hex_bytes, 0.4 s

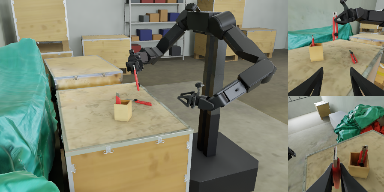R -52 384 1455, 6 28 -96, -98 19 -1, 13. L 208 489 1331, -90 -9 44, 44 0 90, 48. Base. Camera 628, 0 34 94, 100 0 0

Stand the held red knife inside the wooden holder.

8199087E085D7A4711FFF7EC7EF7D980E7E47F77FB800800800
